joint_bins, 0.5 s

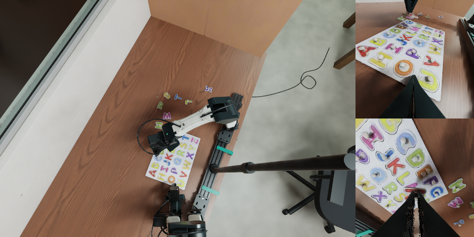R joints 40 108 74 -51 0 -21, 275 -24 74, 7 6 -100, 88 -47 3, 8. L joints 26 94 9 -12 62 89, 155 165 19, 34 -81 -47, -89 -44 13, 0. Camera 166 119 1115, 11 -27 -96, -92 -39 0

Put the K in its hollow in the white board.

149 155 158 121 127 80 0 128 128 128 128 128 128 0
